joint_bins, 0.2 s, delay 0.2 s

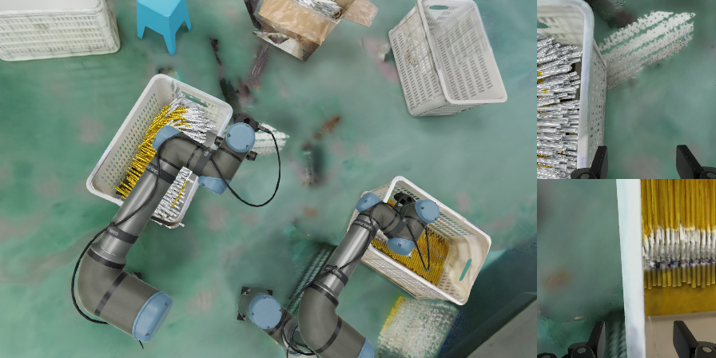R joints -121 -97 -88 -87 90 -6, 390 -669 298, -1 -1 -100, -42 -91 1, 60. L joints -111 -99 -70 -89 93 -8, 524 -51 425, 22 -5 -97, -22 -98 0, 59. Camera 142 21 1503, 27 -18 -95, 13 -97 22

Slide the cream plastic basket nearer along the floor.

128 128 126 130 128 128 172 128 128 128 128 128 128 171
